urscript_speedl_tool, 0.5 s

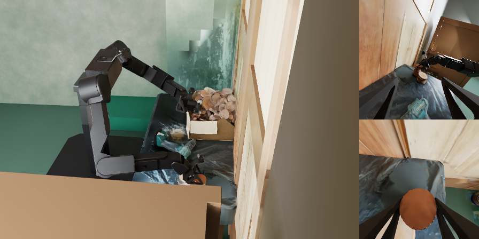R 100 1186 1222, 71 70 1, 2 -1 -100, 61. L 63 1038 1588, 24 -5 -97, -93 -31 -21, 84. Camera 1284, 0 56 83, 100 0 0

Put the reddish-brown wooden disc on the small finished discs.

speedl(in_tool([0.000, -0.001, -0.001, 0.00, 0.00, 0.00]), a=5) # right
rq_move(133) # right
speedl(in_tool([0.000, 0.000, 0.000, 0.00, 0.00, 0.00]), a=5) # left
rq_move(38) # left
